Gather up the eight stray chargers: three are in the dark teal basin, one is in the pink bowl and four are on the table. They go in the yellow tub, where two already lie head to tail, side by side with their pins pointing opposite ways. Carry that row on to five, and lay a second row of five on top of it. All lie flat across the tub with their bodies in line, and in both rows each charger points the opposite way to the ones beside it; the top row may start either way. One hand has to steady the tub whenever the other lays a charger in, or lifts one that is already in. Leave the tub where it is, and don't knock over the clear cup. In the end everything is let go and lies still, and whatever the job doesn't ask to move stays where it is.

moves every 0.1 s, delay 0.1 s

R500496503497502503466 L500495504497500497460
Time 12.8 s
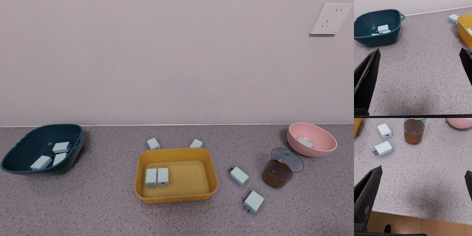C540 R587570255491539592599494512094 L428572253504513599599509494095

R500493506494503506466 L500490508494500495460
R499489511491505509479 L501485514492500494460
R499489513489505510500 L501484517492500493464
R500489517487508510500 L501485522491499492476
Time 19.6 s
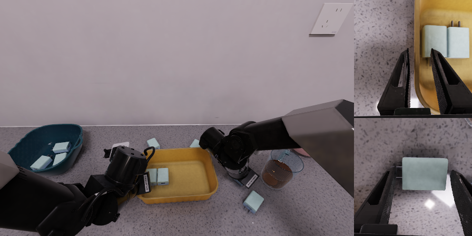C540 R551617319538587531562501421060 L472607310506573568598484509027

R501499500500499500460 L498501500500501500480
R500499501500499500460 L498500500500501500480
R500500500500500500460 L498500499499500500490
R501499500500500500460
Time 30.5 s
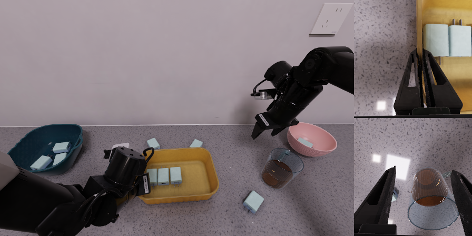C540 R568589336493598518597502523062 L472608310506574567598484508007

R539501507503518498500
R538498510504518498500
R539500510503519497500
R538502510503518498500
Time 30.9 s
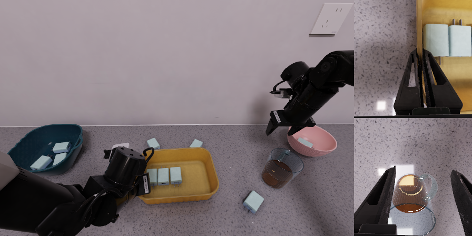C540 R585590341503597524600498494062 L472608310506574567598484508007

R538505510503518498500
R539507510503518498500
R538508511504517498500
R538509510505518498500
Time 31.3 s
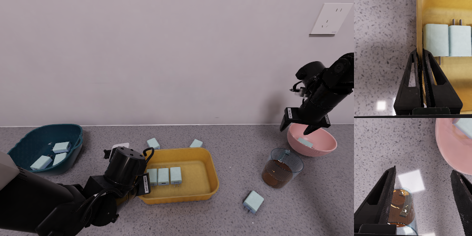C540 R597591344510596526596497472062 L472608310506574567598484508007

R537510509505518499500
R535511508504517499500
R533514508504517499500
R527516507503515499500
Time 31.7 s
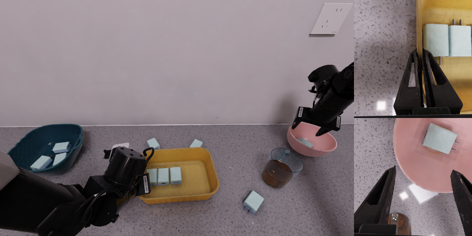C540 R611595347519594529586499448062 L472608310506574567598484508007

R519512504502510499500
R513512503501509500500
R511511502501510500500
R510511502501509500500
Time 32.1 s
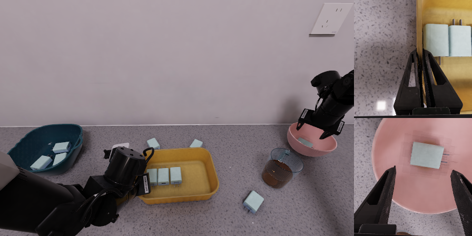C540 R619600350525593529574501433062 L472608310506574567598484508007

R508510501500507500500
R506508502500505499500
R504508501501504499500
R502509500501504500500
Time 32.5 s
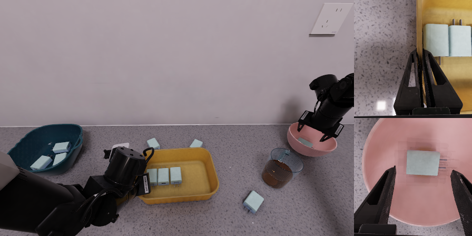C540 R622603351527592527568502426062 L472608310506574567598484508007

R502508499500504500500
R502505501501504500500
R501503501
R501501500
